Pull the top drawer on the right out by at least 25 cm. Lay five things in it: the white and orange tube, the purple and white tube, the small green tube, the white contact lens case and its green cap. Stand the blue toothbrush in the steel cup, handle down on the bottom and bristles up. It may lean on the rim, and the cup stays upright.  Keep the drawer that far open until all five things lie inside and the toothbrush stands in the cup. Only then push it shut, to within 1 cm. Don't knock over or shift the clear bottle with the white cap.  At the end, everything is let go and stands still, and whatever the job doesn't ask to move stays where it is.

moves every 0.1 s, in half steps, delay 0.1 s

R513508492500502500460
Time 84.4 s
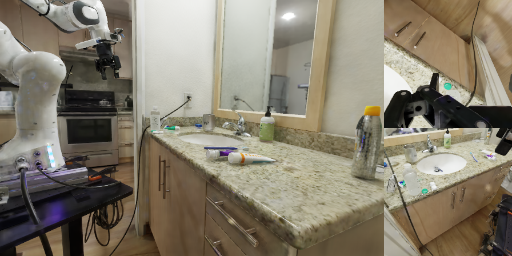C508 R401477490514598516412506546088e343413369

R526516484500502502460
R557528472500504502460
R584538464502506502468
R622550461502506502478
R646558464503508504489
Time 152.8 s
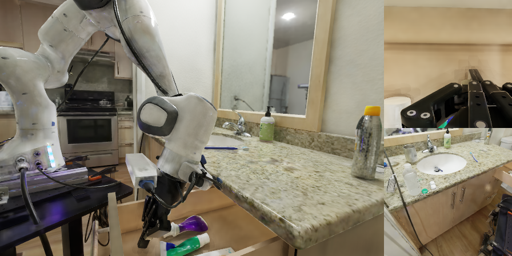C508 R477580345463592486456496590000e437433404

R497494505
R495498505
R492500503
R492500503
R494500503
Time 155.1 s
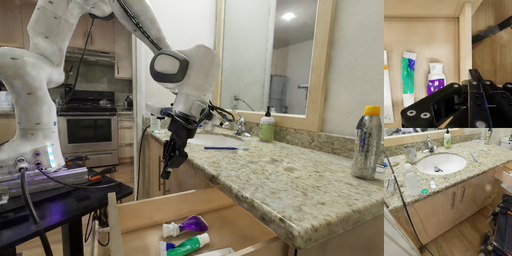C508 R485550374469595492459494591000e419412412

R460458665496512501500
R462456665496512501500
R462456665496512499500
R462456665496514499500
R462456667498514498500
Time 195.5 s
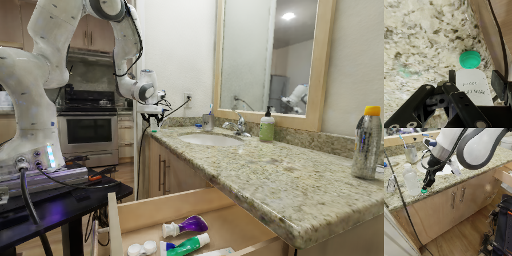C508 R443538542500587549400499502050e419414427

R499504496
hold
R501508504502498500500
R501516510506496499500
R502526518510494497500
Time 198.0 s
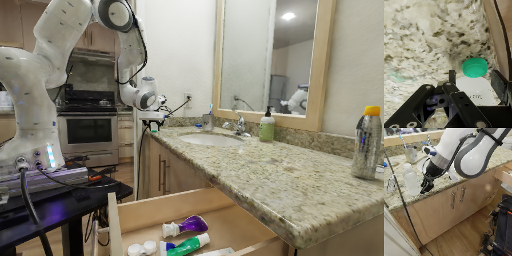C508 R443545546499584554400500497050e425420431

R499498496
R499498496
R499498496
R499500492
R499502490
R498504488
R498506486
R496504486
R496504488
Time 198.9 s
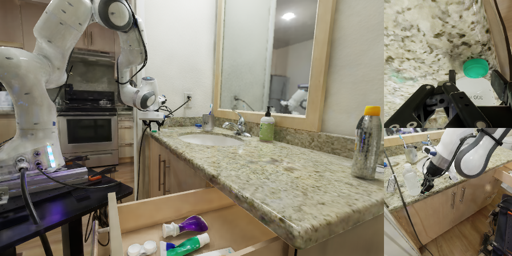C508 R444545546499584554400500497050e424420431

R494502489
R494502489
R495502491
R497502490
R499500492
R499498496
hold
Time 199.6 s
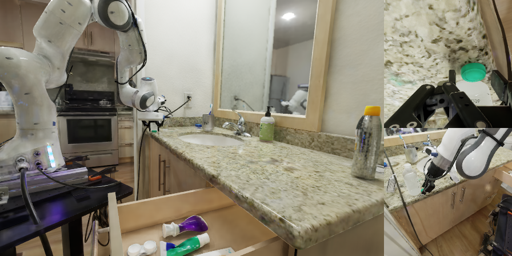C508 R443546545499585553400500497050e424420431

hold
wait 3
R500502502
R501504504
R501504504500500500460
R501504504500500500460
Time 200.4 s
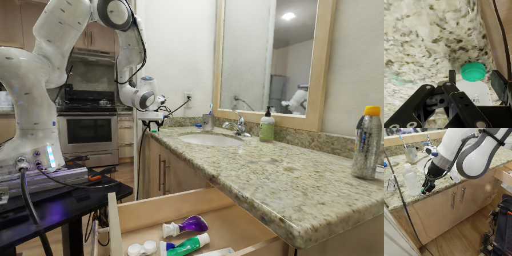C508 R443545544499585553400501497050e424419431

R501504504500500500460
R499504504500500500464
R499504504500500500469
R499504504500500500469
R499504504500500502469
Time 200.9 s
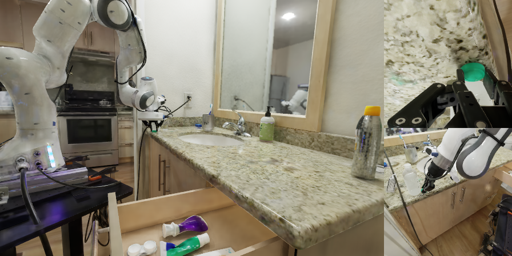C508 R443545544499584554400501497031e424419431

R499504504
R498504502
R498504502
R498504502
R498504502
R498504502
R498504502
R498504502
R498504502
R498504502
R498504502
R498504502
R498504500
R498504500
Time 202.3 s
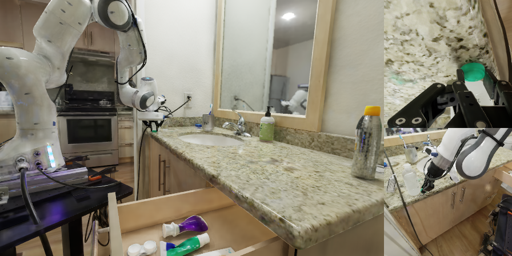C508 R443545545499584554400501498031e424420431

R498504498
R498504498
R498504498
R499496492
R498490488
R503478479
R508468471
R519456459
R526450452
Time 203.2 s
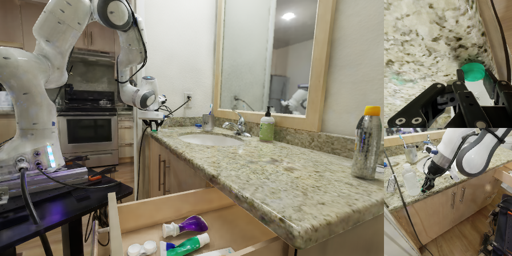C508 R444544544497584554400498498031e425420428

R524456452499496494490
R520464455499496492490
R510476466499494492490
R501484476499494490490
R498488482497494490490
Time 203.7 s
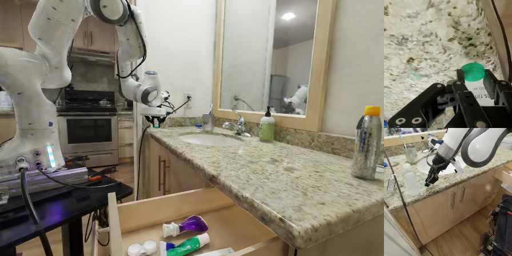C508 R448538539497584554400497500031e426418419

R498490484497494490490
R500488484497494490490
R502488484497494490490
R502490484497496490490
R504492485497498492490
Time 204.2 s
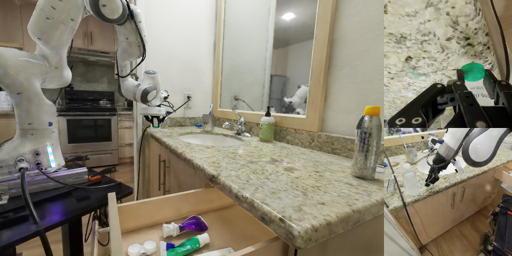C508 R447538539497584554400498498031e425418419

R503494490
R501496494
hold
hold
R501500504
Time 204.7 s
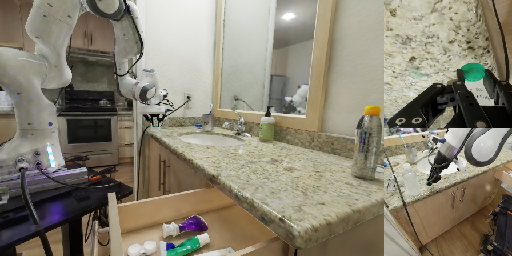C508 R447537536500585552400502497031e422415419

R501500506
R501500506
R501500506
R501500506
R501500506
R501500506
R507494491
R515488476502504502490
R533484443498510502490
R543486415494514501490
R556490379490518501490
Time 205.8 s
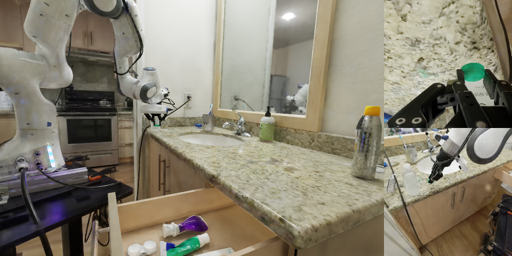C508 R451535533501584554400501501031e422415414

R565492354486520500490
R568492335482522498490
R569494325480524499490
R564498320478524501490
R560502318478524501490
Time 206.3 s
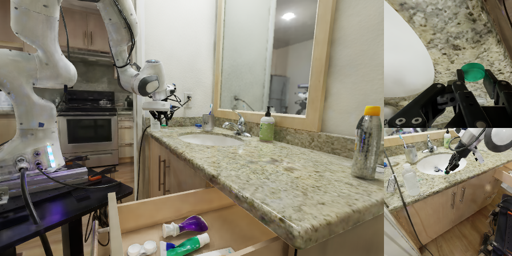C508 R465531508508586550401500516031e415412397

R556506319478524503490
R552508319480524503490
R546510320480524503490
R542512321482524504490
R538516321482522504490
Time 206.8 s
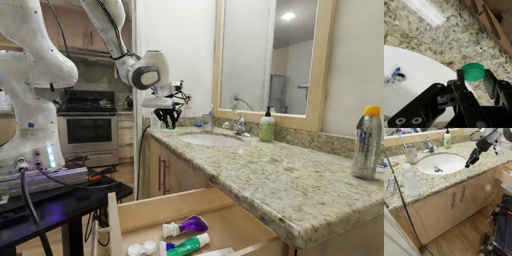C508 R478531474515590540406500534031e402409383

R536518321483522506490
R532520320483522506490
R530520320483522506490
R528522321483520506490
R530526318483520506490
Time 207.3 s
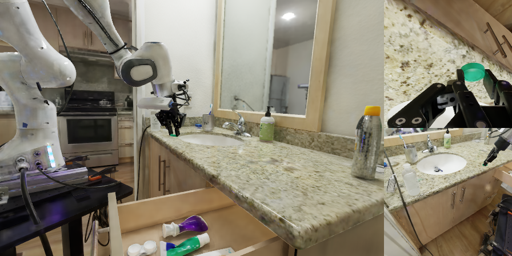C508 R485534440518593531413500550031e392408374

R527530315483520506490
R527532313483520508490
R521534311483518508490
R519534312485518508490
R513536313485518508490
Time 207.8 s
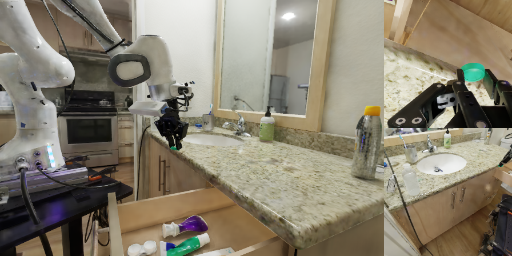C508 R490540407519596523422500563031e388410370

R509538313485518510490
R503540316487516510490
R502542322489516512490
R500546326491516511490
R501552330493516511490
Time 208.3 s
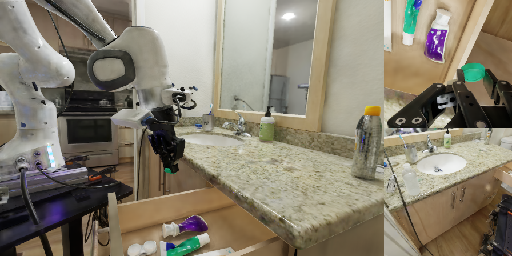C508 R490546374518597514431502573031e387412366

R497556333495514511490
R496560335495514511490
R496568351495514511490
R496574369495516511490
R501592407496522515490
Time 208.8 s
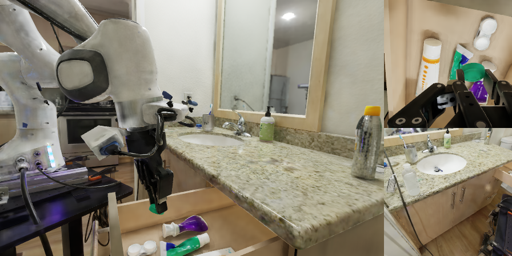C508 R487556339515599506443503582031e390420358

R503606437494528517490
R510610468494526517490
R514606488496522513490
R516586496497516508490
R515568494497510505490
